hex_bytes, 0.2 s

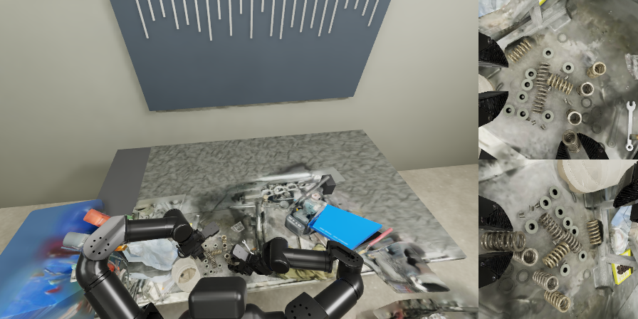R -56 1161 407, -57 77 30, 43 -3 90, 26. L -209 1072 422, 2 99 17, 64 12 -76, 30. Camera 1214, -1 71 70, 100 2 0

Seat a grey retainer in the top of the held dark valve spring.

8057F58147F19DA81CD9D7C18D091879873C8ECB87
